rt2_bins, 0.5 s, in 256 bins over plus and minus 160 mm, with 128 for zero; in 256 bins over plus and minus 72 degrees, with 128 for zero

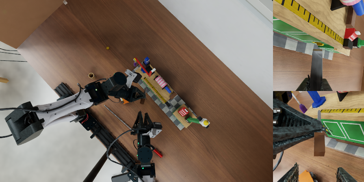R 235 16 148, 66 71 -25, 52 -67 -53, 35. L 297 85 138, 52 -67 -54, 15 -55 82, 11. Camera 236 56 911, 7 8 -99, 72 -69 -1

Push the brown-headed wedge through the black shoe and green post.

0 128 128 128 128 128 128 155 128 128 128 128 128 128 255
